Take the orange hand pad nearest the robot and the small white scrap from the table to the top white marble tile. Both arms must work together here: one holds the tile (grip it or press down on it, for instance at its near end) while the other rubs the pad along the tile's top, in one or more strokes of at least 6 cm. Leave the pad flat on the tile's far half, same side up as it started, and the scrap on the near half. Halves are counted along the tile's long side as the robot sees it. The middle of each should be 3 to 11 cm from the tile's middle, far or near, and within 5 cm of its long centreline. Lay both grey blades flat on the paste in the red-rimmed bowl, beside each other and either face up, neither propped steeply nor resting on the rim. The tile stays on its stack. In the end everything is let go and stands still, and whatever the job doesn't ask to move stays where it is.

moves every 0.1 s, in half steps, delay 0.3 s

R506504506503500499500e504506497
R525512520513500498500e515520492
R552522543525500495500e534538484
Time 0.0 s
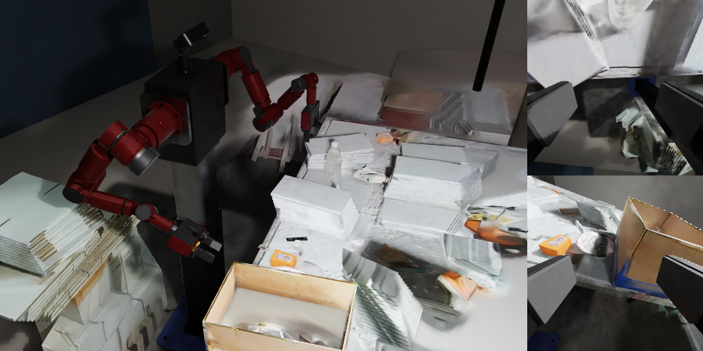C535 R459793557588538470480473406077e335760600 L552789750501600497464498407078e510768770

R574528569534500495500e552552475
R593532590540498497500e571562470
R603532609542496497500e588566463
R605530622539494503500e602564457
R601530629534490509500e618558452
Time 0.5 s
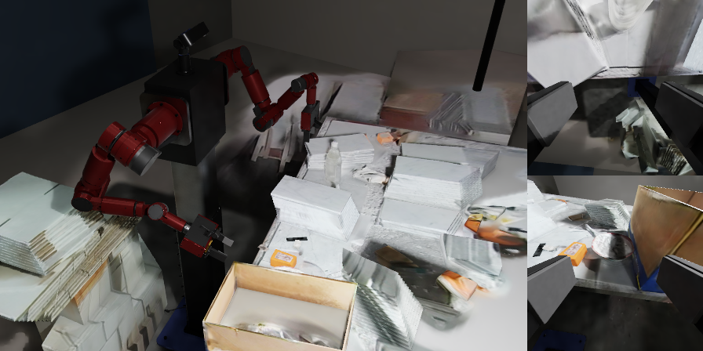C535 R474800572588543480478500402077e346769596 L552789750501600497464498407078e510768770

R591530623527492512500e628548450
R580532606517496516500e636534448
R565534578502500517500e638518449
R557532546492504514500e635504450
R548528507484510512500e626490454
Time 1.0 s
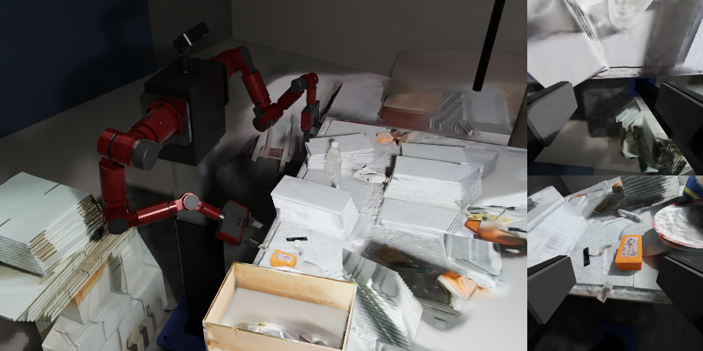C535 R498812605583556499480528406077e376781584 L552789750501600497464498407078e510768770

R544520473477516508500e617480458
R542508450476520503500e603472464
R540498437475520500500e588470470
R535488439477518497500e571470477
R525486448480514494500e551476482
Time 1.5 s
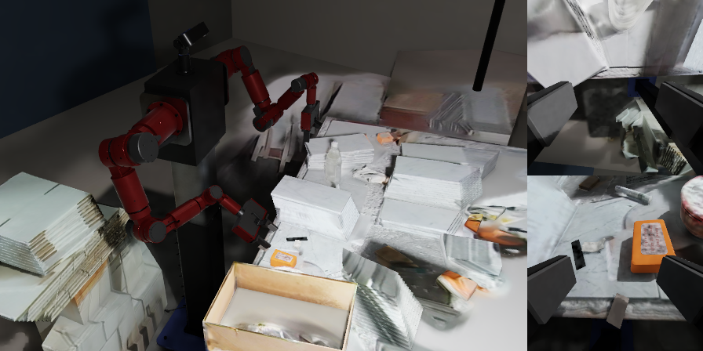C535 R509820604574564479464512407077e406780573 L552789750501600497464498407078e510768770

R515488467488508496500e528486490
R507494488e511494497
hold
hold
hold
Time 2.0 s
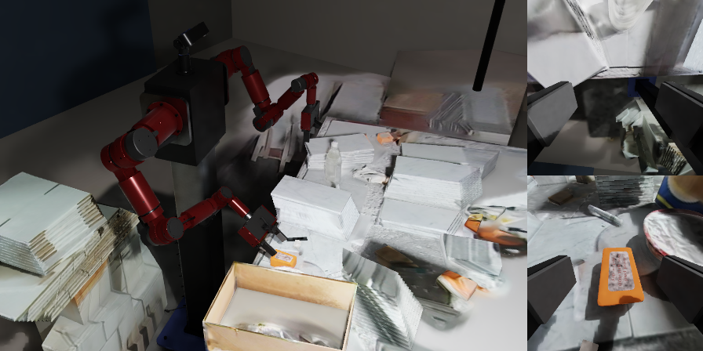C535 R514818594572559463454500411077e419775568 L552789750501600497464498407078e510768770

hold
R502508496500496500500
R504516493500494500500
R503520490500494500500
R503520490500492500500
R503520490
R505520491497498501500
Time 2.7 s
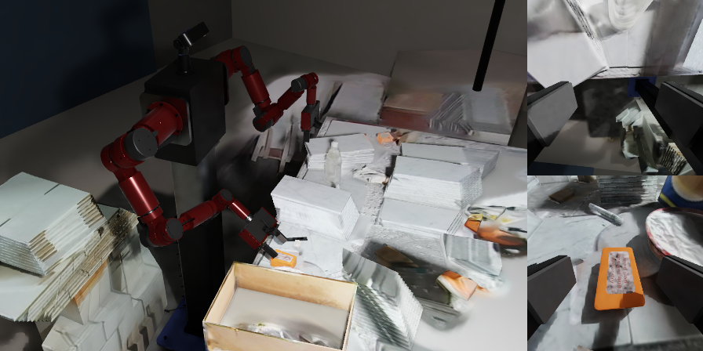C535 R515821593573559466457501410077e419775566 L552789750501600497464498407078e510768770

R506520494
R505518496
R505518498
R505518498
R505518498
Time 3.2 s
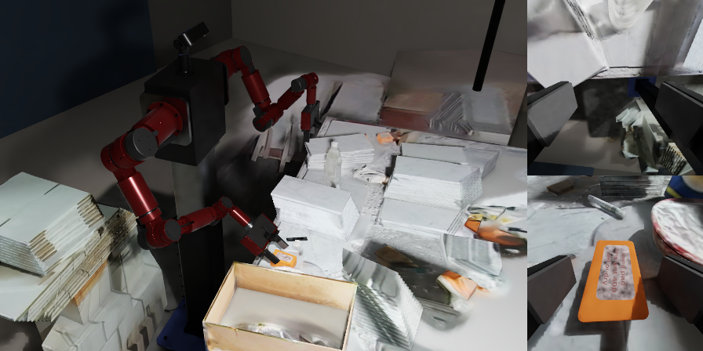C535 R516826591574559467460500408077e418775565 L552789750501600497464498407078e510768770

R505518498
R503514499
R502512501
R500508500500500500467
R500502500500500500467
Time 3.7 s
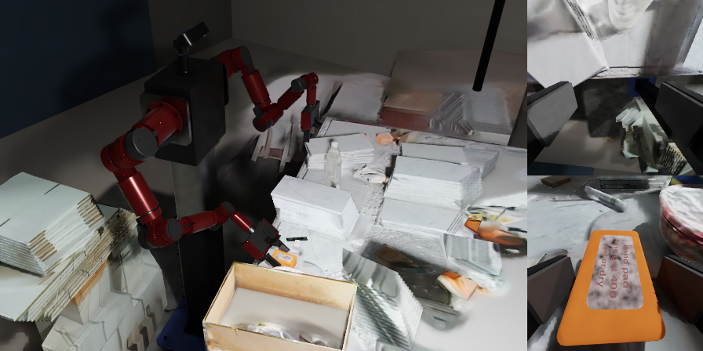C535 R518831590574559467460500408077e419775566 L552789750501600497464498407078e510768770

R499500502500500500483
R499500502500500500487
R500500500500500500487
R500500500500498500487
R501476503
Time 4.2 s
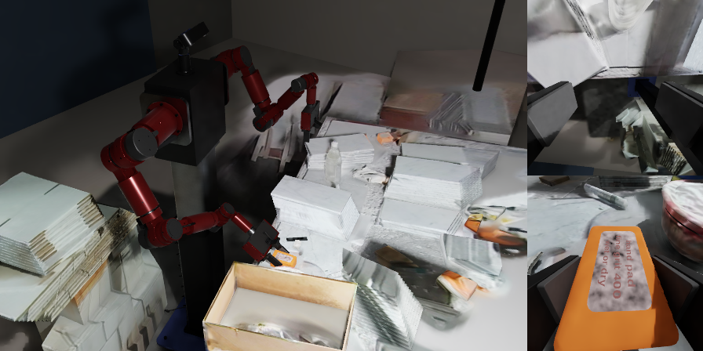C535 R518832590574559467460500408058e419775566 L552789750501600497464498407078e510768770

R501450503
R511436526501488498490
R521430550501474498490
R524428561500468500490
R525428563500468500490
R526428566501468498490
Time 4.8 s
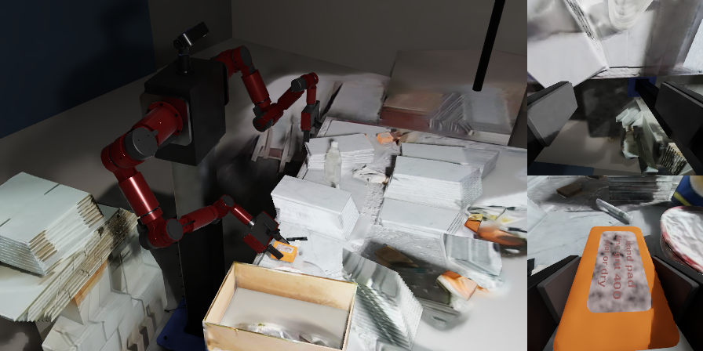C535 R519819596577559475470500405058e421773563 L552789750501600497464498407078e510768770

R528428567501468498490
R528428567501466498490
R527428564501468498490
R522442548501476498490
R518454539499480497490
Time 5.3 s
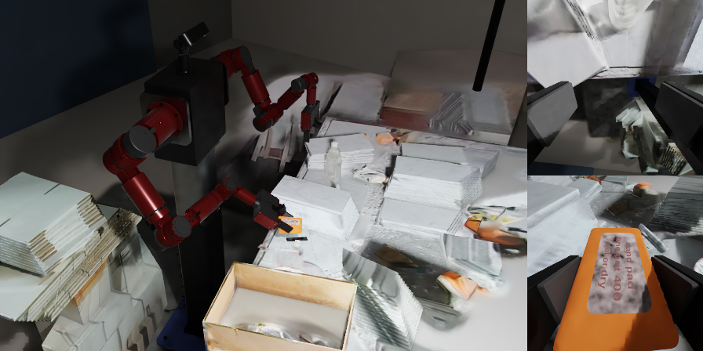C535 R526801615580559501501500400058e429767560 L552789750501600497464498407078e510768770

R508476518498490499490
R503490504
hold
hold
hold
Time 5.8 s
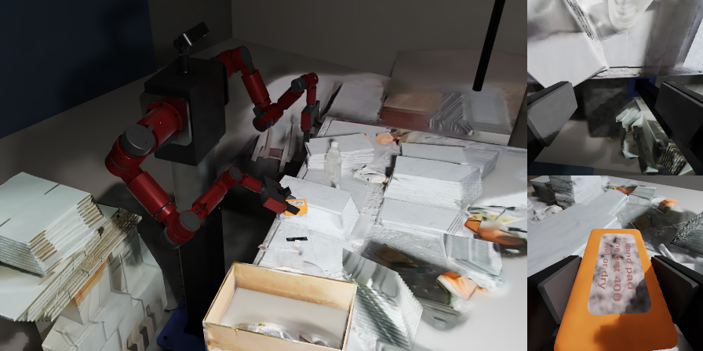C535 R529792623580559512515500401058e435761559 L552789750501600497464498407078e510768770

L500502496500504500500e498500499
L498508483496512500500e495504497
L495514468491522500500e490508493
L490520454488532501500e485510490
L487524439485542499500e481514485
L482528427479548498500e474516484
L475528419477552497500e471518482
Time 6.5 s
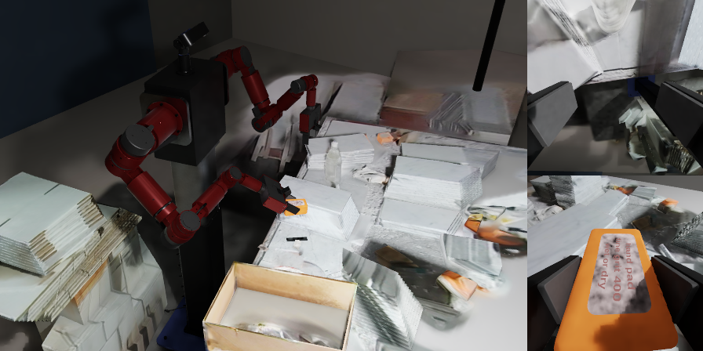C535 R529792623580559512515500401058e436761559 L551792743500600491449492414078e508769768

L472526413476554494500e470518480
L467524408472556492500e467518480
L461520402469556490500e466518479
L458514405469554490500e466516479
L458510409470550489500e467514480
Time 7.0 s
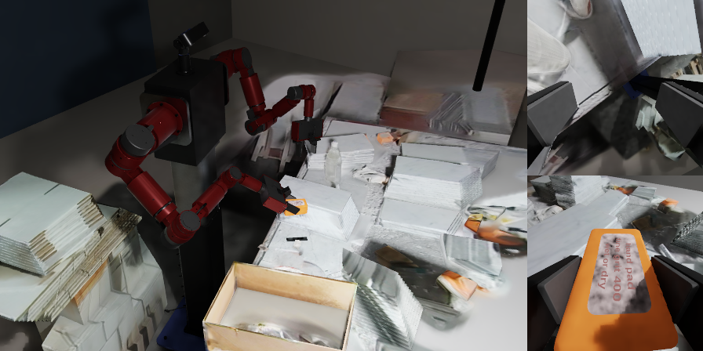C535 R529792623580559512515500401058e436761559 L545798720496595469413481454078e501773764

L458504412469546486500e465512481
L461498420469540486500e466512482
L462496430471534487500e470510484
L468494440475528487500e475508487
L473494452481522490500e482504488
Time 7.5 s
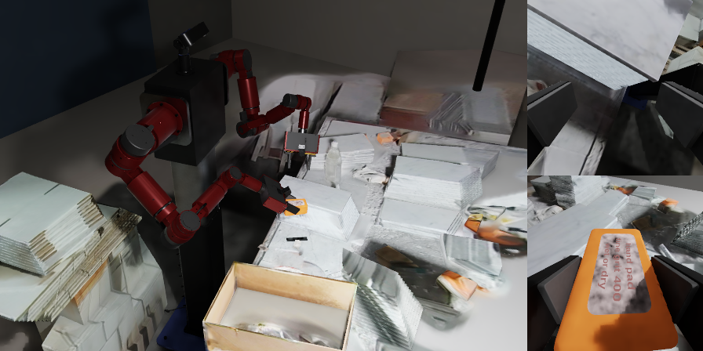C535 R529792623580559512515500401058e436761559 L535800696488583446401488504078e493777759

L480494465486516492500e487502491
L488496480493508496500e491502495
L496500495e496500498
hold
hold
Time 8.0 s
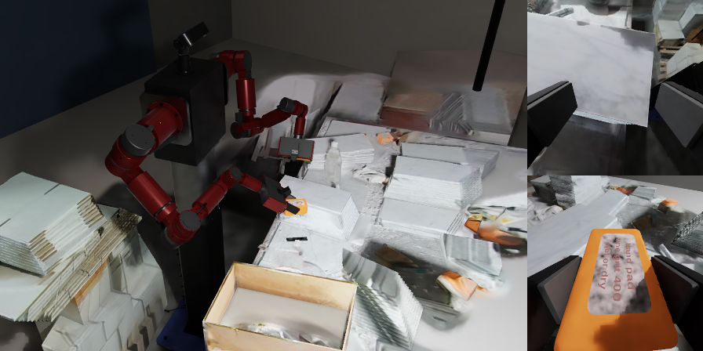C535 R529792623580559512515500401058e436761559 L529798684484574435403499523078e488778756

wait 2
R506502510500498500490e502502508
R521508538500492500490e512506529
R532514571500486500490e523508555
R538516599500482500490e527508578
R540516616500478500490e528506592
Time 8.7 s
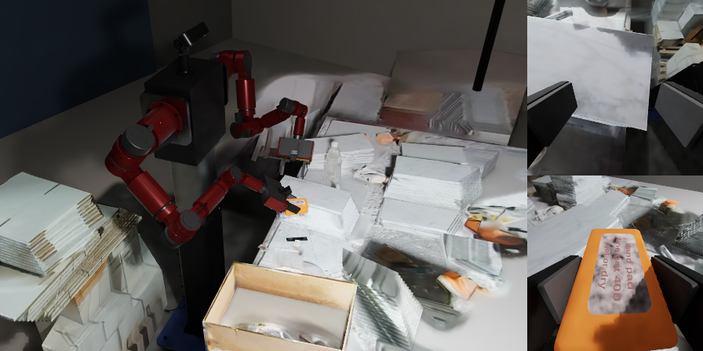C535 R531793626580559514518499402058e437762563 L528798684484574435403500524078e487778756

R535512621502478501490e525502595
R527508612502480501490e518498589
R515504592502484501490e512496572
R508502558502492501490e505496546
R503500524e501498519
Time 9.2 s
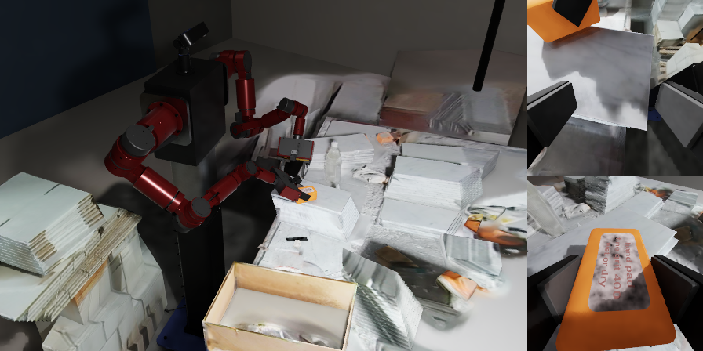C535 R541797655575559529537499407058e443763581 L528798684484574435403500524078e487778756

R500500504
hold
hold
hold
L499502497500500500460
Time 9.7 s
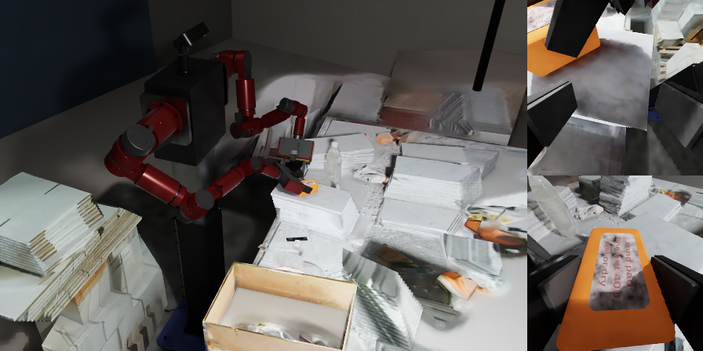C535 R542797662574559533540500409058e444762589 L528798684484574435403500524078e487778756

L499504497500500500460
R500502500 L498504499500500500461
L498504499500500500479
L499504497500502500492
R500502500 L499504497
L498504499
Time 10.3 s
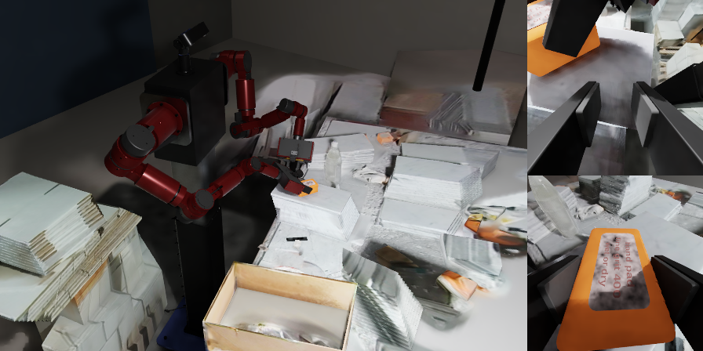C535 R542797662574559533540500409058e444762589 L528799684484574435403500523025e487779756

L498504499500502500500
R500502500
L499504497
R500502500 L499504497
R500502500 L498504499e492500489
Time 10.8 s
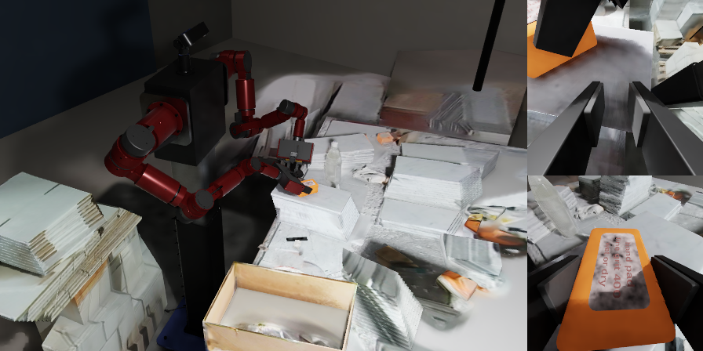C535 R542797662574559533540500409058e444762589 L528800683483574435403499525022e487779756

R500502500 L498504499e490500488
R500502500 L497502496
R500502500 L499504497
R500502500 L499504497
R500504500 L499504502
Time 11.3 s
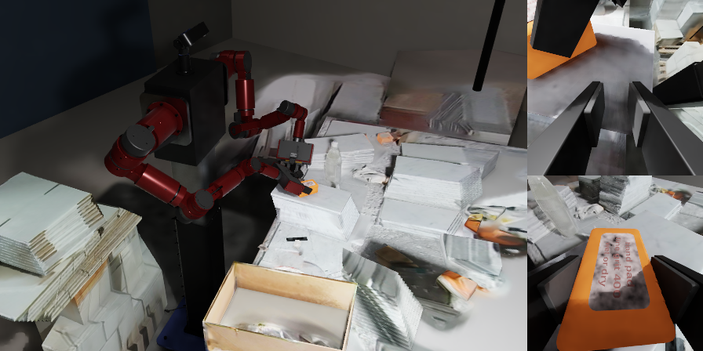C535 R542798662574559533540500409058e444762590 L528801683483574435403500525022e486779755

L501504503
hold
R500502500 L501502503
R500504500 L500502504
L501502503
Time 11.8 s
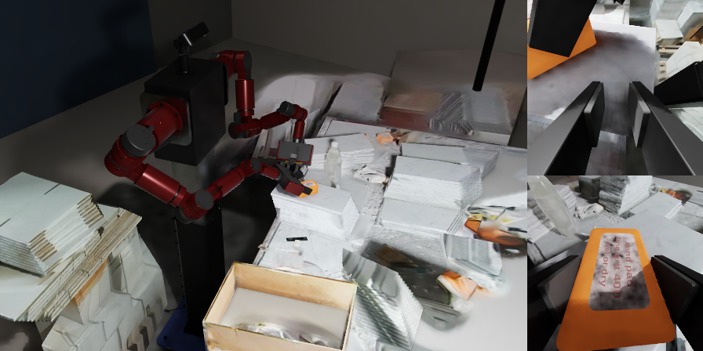C535 R542798662574559533540500409058e443763590 L528802683483574435403500525022e485779755

L501502503
L501504503
L500500500
L500500500
L500500500
L500498500
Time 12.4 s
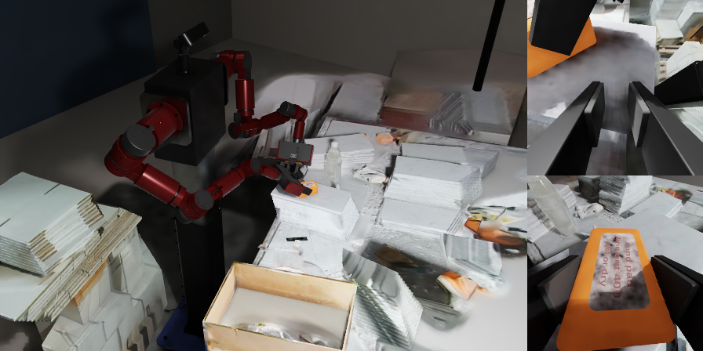C535 R542798662574559533540500409058e443763590 L528802683483574435403500525022e485779755

L500496500
L501494498
hold
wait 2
R500502500500500500509 L502502501
R500504500 L501502503
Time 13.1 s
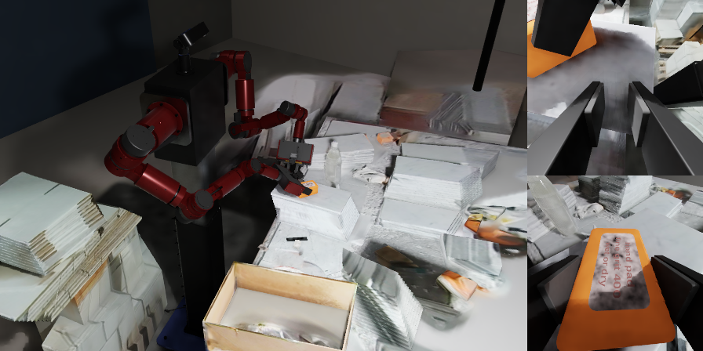C535 R542799662574559533540500409058e443763590 L528802683483574435403499525022e485779755

R500504500
R500504500 L501502503
R500504500
R500504500 L501502503
R500506500
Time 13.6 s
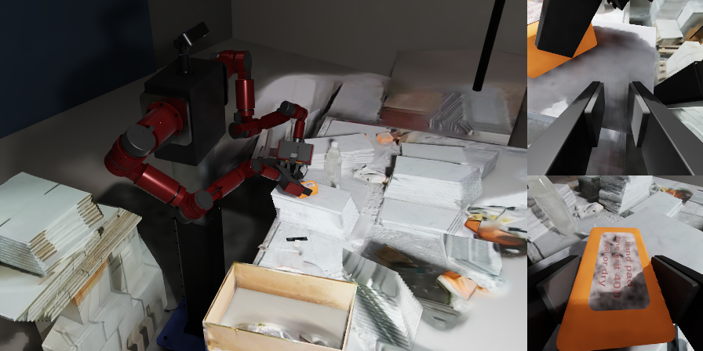C535 R542799662574559533541500409059e443763590 L528802683483574435403500525022e486779755

R498506499
R498504499
hold
hold
hold
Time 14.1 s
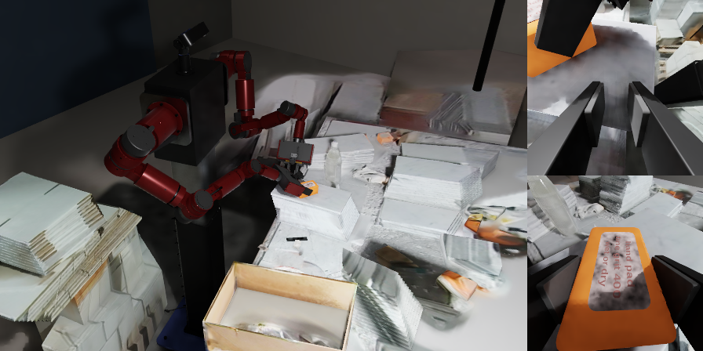C535 R542799662574558533541500409059e443763590 L528802684483574435403500525022e486779755

hold
hold
hold
L500502500
L499502502
hold
hold
hold
hold
L502502501
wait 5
R505504496
R510504494
R514504491
R517504489
R520502488
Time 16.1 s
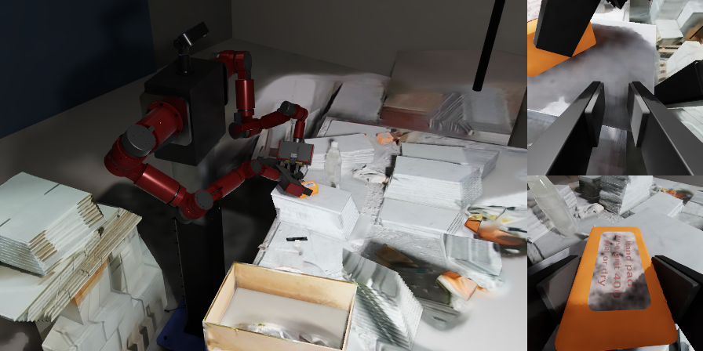C535 R543800662574558533541500409059e443763590 L528802684483574435403500525022e485779756

R500500500
R500500500
R498504504 L500498500
R495500502 L500496500
R496502503
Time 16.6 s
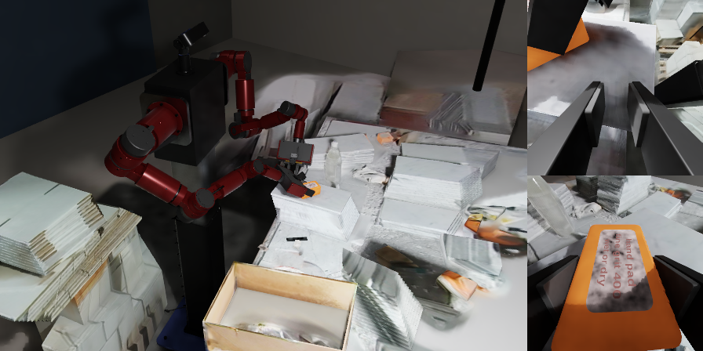C535 R545800661574559533540500409059e444762590 L528802684483574435403500525022e485779756

hold
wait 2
L499500502
L501502503
hold
L499502502
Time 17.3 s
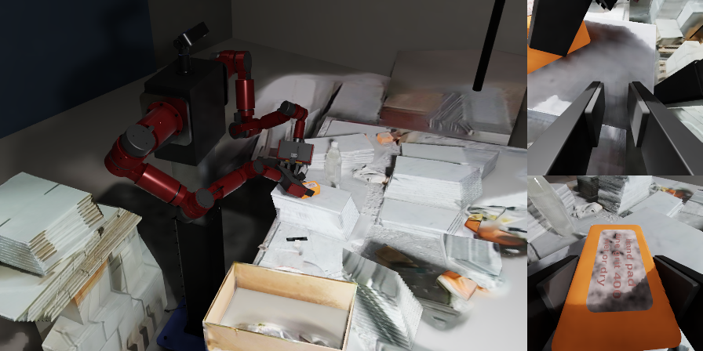C535 R544800661574559533541500409059e444762590 L528802684483574435403500525022e486779756

L499502502
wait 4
R506500497
R510502494 L499502502
R515500492
R519500490
R520500488
R520500488
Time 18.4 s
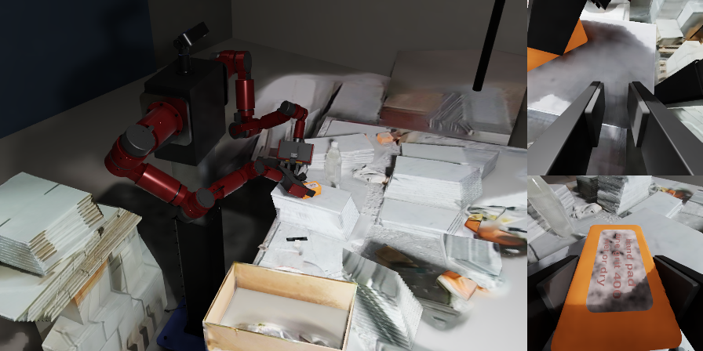C535 R547800660574559533541500409059e445761590 L528802684483574435403500525022e485779756

R522500489
R522500489
R519500490
R518500492
R513500493
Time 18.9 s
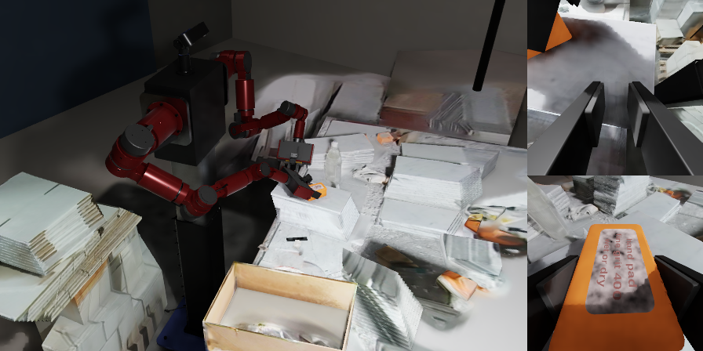C535 R552800658574559533541500409059e447758591 L528802684483574435403500525022e485779756

R510500494 Le494498490
R513500493 Le492498489
R513500493
R506500497
R506500497
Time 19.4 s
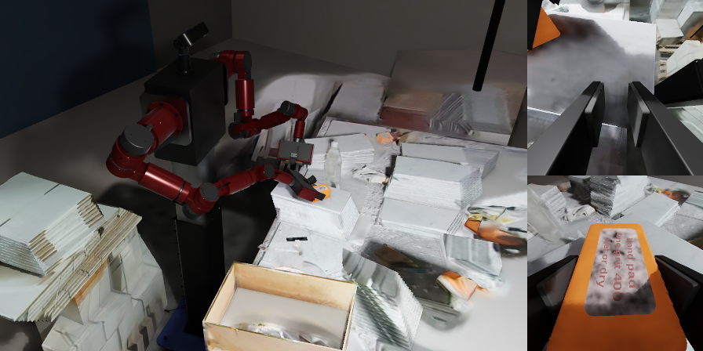C535 R556800656574559533541500409059e449756591 L528802685483574435403500525022e485779755

R509500496
R510500494
R509500496
R506500497
R505498498
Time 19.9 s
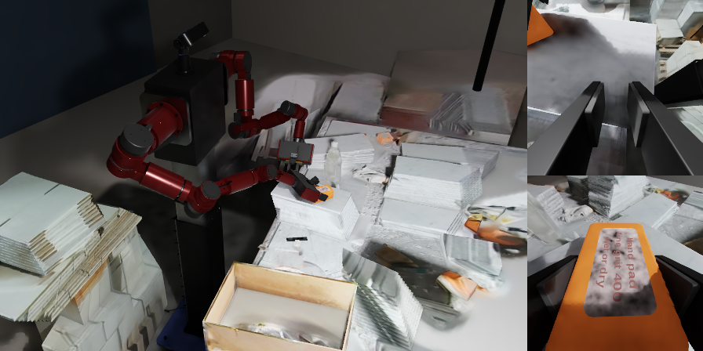C535 R558801654574559533541500409059e450755592 L528802685483574435403500525022e485779754

R506500497
R506500497e495504509
R505500498e495506509 Le494498490
R504500502 Le493498487
R503498499
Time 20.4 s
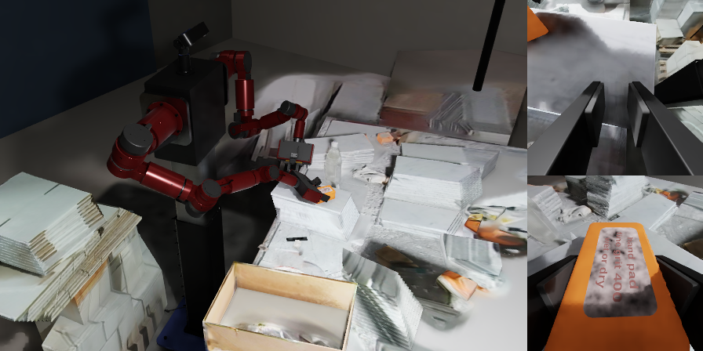C535 R560801653574559532541499409059e451754593 L528802685483574435403500525022e484779754

R504498497
R505500498
R504500497
R503500499
R503500499
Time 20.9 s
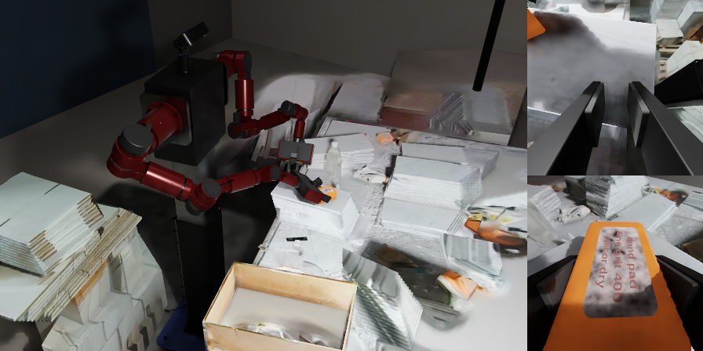C535 R561801653574559533540500409059e451754594 L528802685483574435403500525022e484778753

R504498497
R505498498
R505500498
R503500499
hold
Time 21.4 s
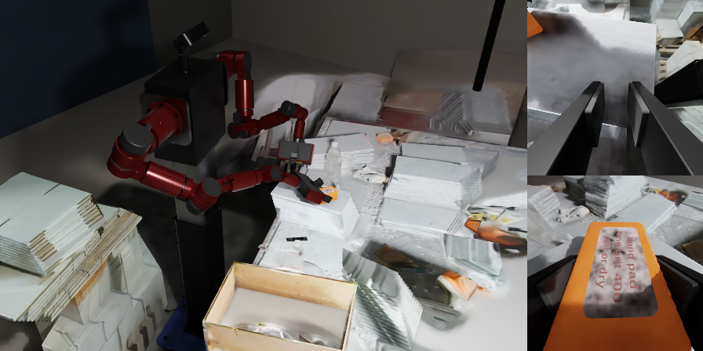C535 R562801652574559533540500409059e451753594 L528802685483574435403500525022e484778753

Le496498491
Le496498491
hold
hold
hold
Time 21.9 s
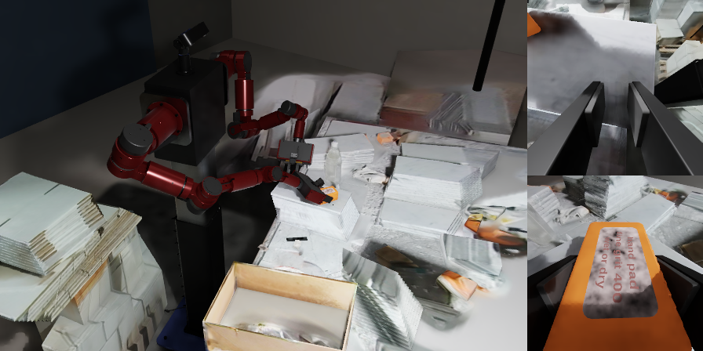C535 R562801652574559533540500409059e451753595 L528802685483574435403500525022e483778752

R500500500502500501515
R501502498502500501515
R499474497 L501476503
R496448498 L501450503
R477434483501512503500 L514434521509500496500
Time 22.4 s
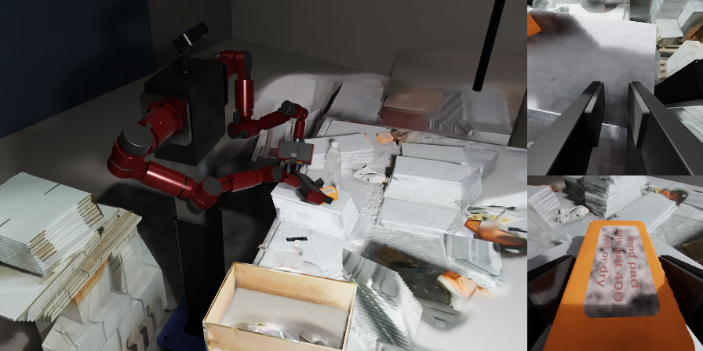C535 R562801652574559533540501409074e451753593 L528802685483574435403500525022e485777751

R453430468501526507500 L525432543517500493500
R442432465502530508500 L533432554520500492500
R436436464502530510500 L535434557520500492500
R436438464502530510500 L536434555520500492500
R437436464502530510500e493510517 L535434557520500492500e558450485
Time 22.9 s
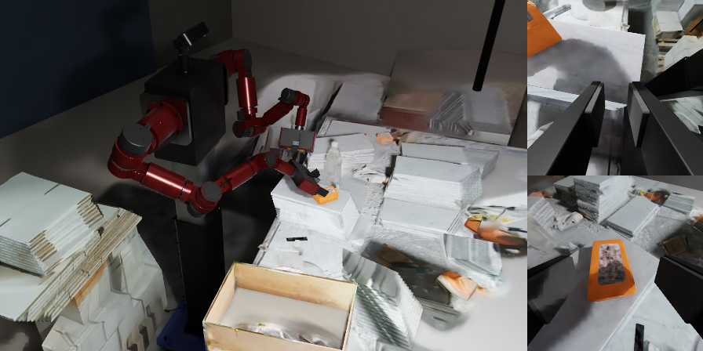C535 R553785646575563520525502403074e451754588 L531787694484582445403499525022e493772748

R449450473501522507500e494508524 L530448545521500491500e546456486
R461464488504516505500 L523460533520500492500
R480482494503508504500 L511478517511500497500
R496494503 L505492503
hold
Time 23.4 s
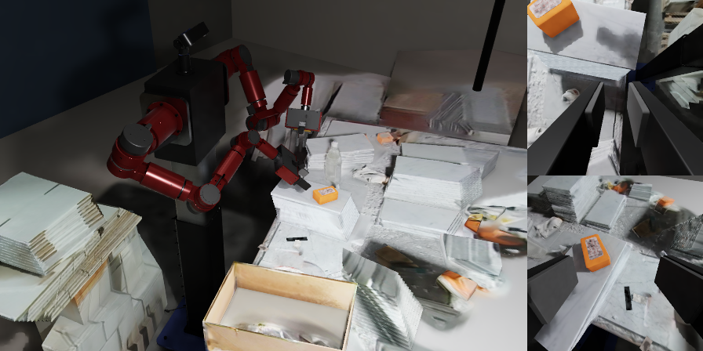C535 R538771636572569501499503400074e450755589 L539773707489592463403499525022e506762746

hold
hold
R504524493502504501500e495506497
R512590473502516505500e481522492
R510666442501528512500e465540488
R497714421498530512500e452550484
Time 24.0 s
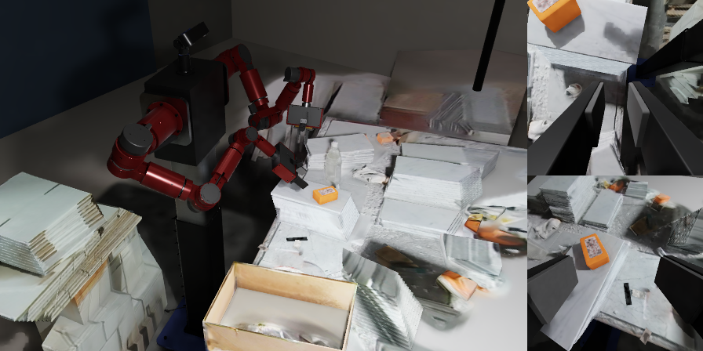C535 R538772636572569501498504400074e449757589 L540772708490593463403500525022e508760745

R473724411495528513500e449550482
R457696418495522513500e453542486
R464626445495512509500e468526492
R481548476e487510495
R496508495
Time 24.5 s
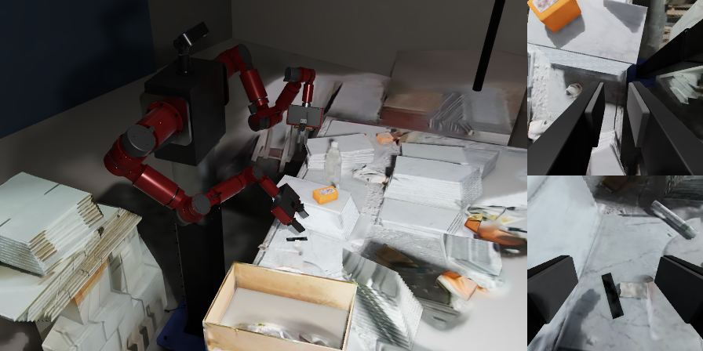C535 R536822617563576484473502404074e440765586 L540772708490593463403500525022e508760745

hold
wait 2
R500510500
R500518500500504500500
R498518499
R499518502
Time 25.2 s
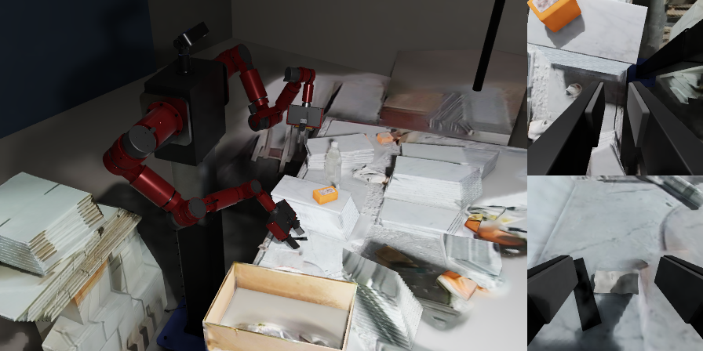C535 R534829614562576481471500404074e437768586 L540772708490593463403500525022e508760745

R499516502
R499512502
R500508500500500500460
R500502500500500500460
R500500500500500500474
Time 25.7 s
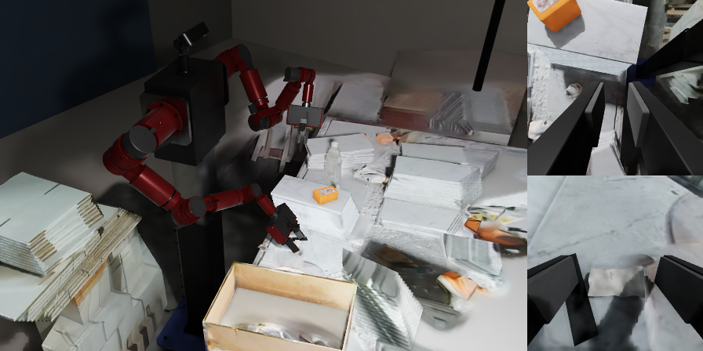C535 R534833614561576480470500405074e437768588 L540772708490593463403500525022e508760745

R500500500500500500488
R499500502500500500488
R499500502500500500488
R500476504500498500490
R501450507500496500490
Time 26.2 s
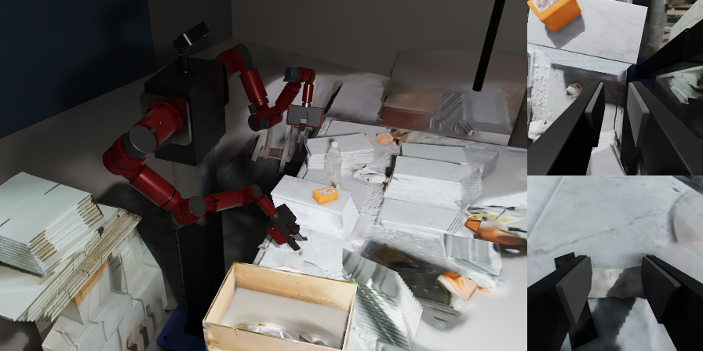C535 R534834614561576480470500405044e437768587 L540772708490593463403500525022e508760745

R502430530503482499490
R501420550503468499490
R501418553500466500490
R503416554498466499490
R502414556499466497490
R502416556501468498490
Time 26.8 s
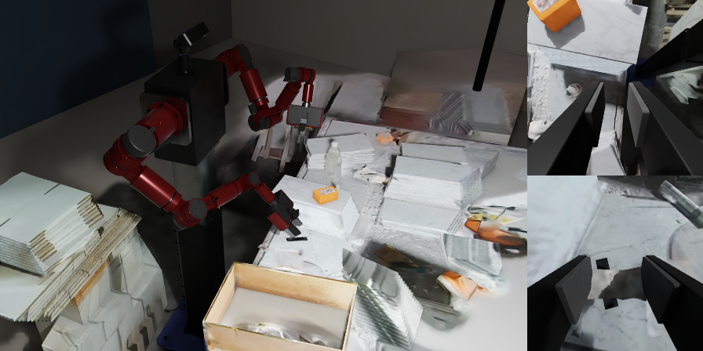C535 R533816624563577494490500401044e440766582 L540772708490593463403500525022e508760745

R503434545501474498490
R503448533501480498490
R500472516500490500490
R503492504
hold
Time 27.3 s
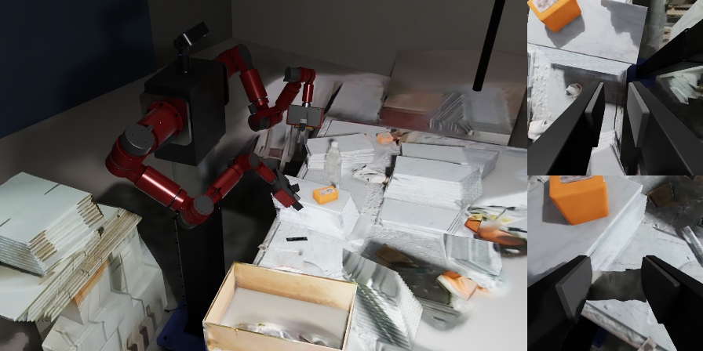C535 R533797637563577511517500402044e445760580 L540772708490593463403500525022e508760745

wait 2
R502504539500496500490e511490522
R500512624501488503490e531470573
R497510675500484500490e538452611
R497500641497486496490e525458593
R499496558499494497490e508480540
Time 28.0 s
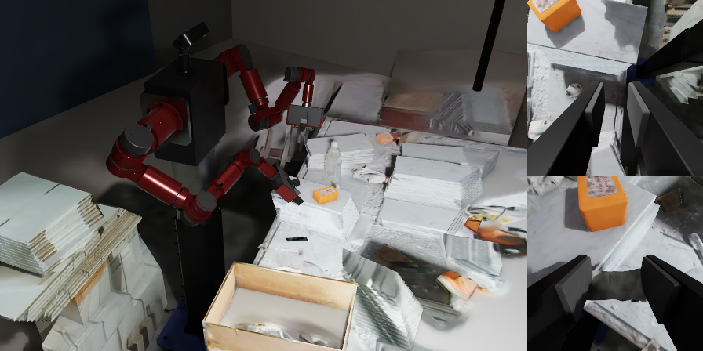C535 R534798649562577515522501402044e448757585 L540772708490593463403500525022e508760745

R499496511
hold
hold
hold
R500508500
